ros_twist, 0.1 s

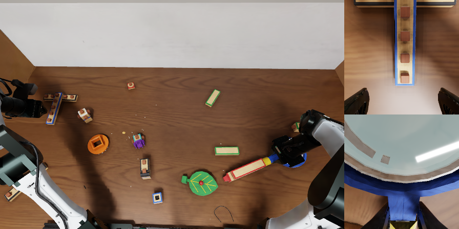R 273 -362 38, -6 21 -98, -92 -39 -3, 23. L 425 586 101, 37 0 -93, -2 -100 0, 63. Camera 54 4 754, 49 3 -87, 3 -100 -2

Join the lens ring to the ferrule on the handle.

right_twist: {linear: {x: 0.001, y: 0.000, z: 0.007}, angular: {x: 0.00, y: -0.03, z: -0.01}}
right_gripper: {position: 0.000}
left_twist: {linear: {x: 0.000, y: 0.000, z: 0.000}, angular: {x: 0.00, y: 0.00, z: 0.00}}
left_gripper: {position: 0.064}
